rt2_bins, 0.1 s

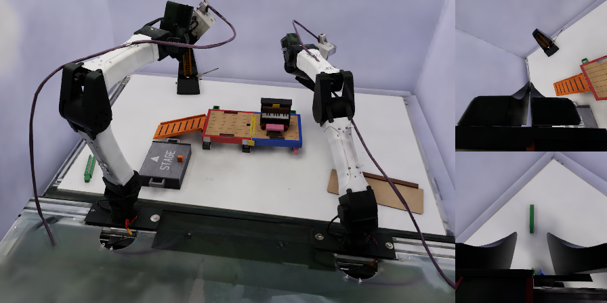R 588 -218 123, 59 -63 -51, -73 -68 -2, 70. L 391 240 333, 93 15 -34, -13 -72 -68, 0. Camera -714 -79 863, 77 11 -63, 14 -99 0

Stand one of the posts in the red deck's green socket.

0 131 127 120 128 127 128 55 128 128 128 128 128 128 255
